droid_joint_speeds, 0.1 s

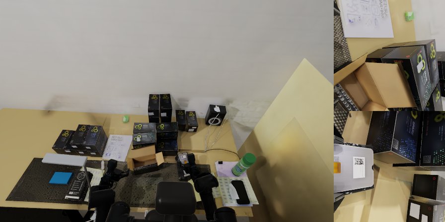R joints 3 -11 14 -128 -17 70 -8, 457 -120 80, 73 23 -64, 30 -95 0, 74. L joints 24 17 29 -152 7 74 -37, 359 334 175, 79 -21 -58, -26 -96 -1, 107. Camera -62 42 1261, 66 0 -75, 4 -100 3

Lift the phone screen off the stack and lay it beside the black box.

[0.01, 0.11, 0.03, -0.29, -0.02, 0.31, -0.10, 0.42, 0.00, 0.00, 0.00, 0.00, 0.00, 0.00, 0.00, 0.00]
